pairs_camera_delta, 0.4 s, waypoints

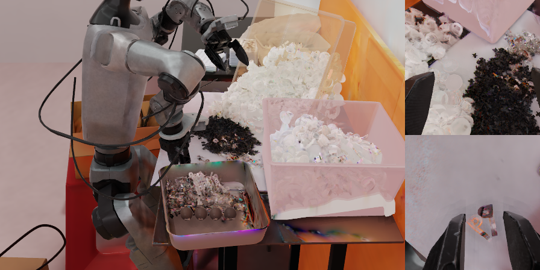R -49 70 1295, 16 78 60, 70 34 -63, 25. L 81 -176 1423, 52 79 -34, -79 28 -55, 70. Camera 698, 0 -88 -48

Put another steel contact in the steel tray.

R: position x=+2 y=+0 z=+1 rotation rx=+0.1 ry=+0.0 rz=-0.4 grip=-1 | L: position x=+0 y=+0 z=+0 rotation rx=-0.1 ry=+0.0 rz=+0.1 grip=+1
